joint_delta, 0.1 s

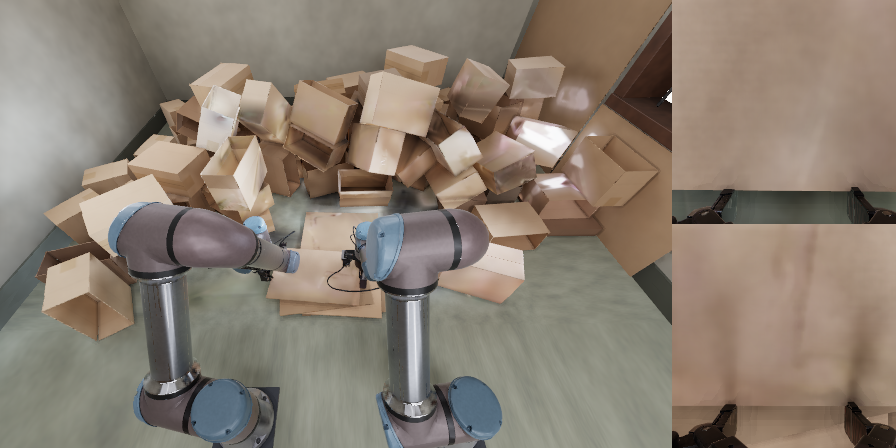R joints 97 -57 118 -151 -90 104, 498 -84 23, -1 -1 -100, 99 -11 0, 87. L joints 79 -57 118 -151 -90 -95, 539 311 21, 1 1 -100, -99 10 0, 88. Camera -100 6 1046, 66 2 -75, -1 -100 -3

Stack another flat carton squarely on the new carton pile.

R488514469513505483499 L493516463525493494500
